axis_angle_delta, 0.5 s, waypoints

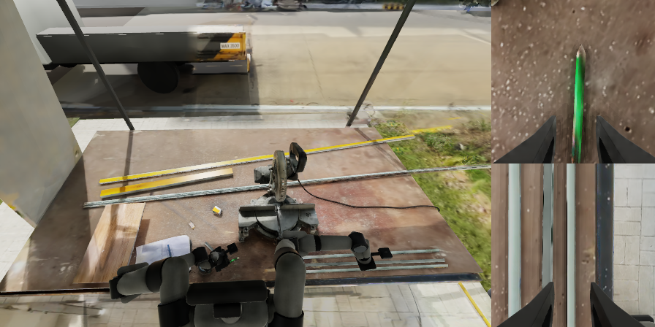R 194 -619 111, -1 -48 -88, -100 2 0, 25. L 271 47 32, 18 -42 -89, -92 -38 -1, 29. Camera -119 -39 1187, 68 -3 -73, -6 -100 -1

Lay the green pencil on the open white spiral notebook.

right position: 0.0 0.0 0.0; gripper: 2.6
left position: 0.1 -0.9 -1.9; rotation: -0.42 0.69 -0.59 0.4; gripper: 3.1
